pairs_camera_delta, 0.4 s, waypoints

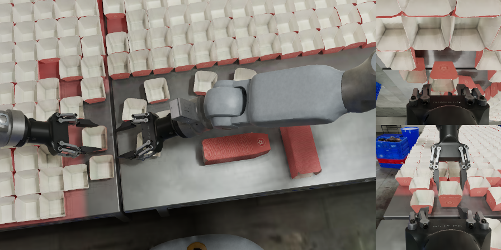R -164 44 1014, -84 27 47, -14 -94 30, 61. L -211 30 1007, 75 10 66, -13 -94 30, 53. Camera 1031, 0 -30 -95

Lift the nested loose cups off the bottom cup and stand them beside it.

R: position x=-3 y=-11 z=+3 rotation rx=+0.0 ry=+0.5 rz=-0.2 grip=+1 | L: position x=+0 y=+3 z=+11 grip=-2
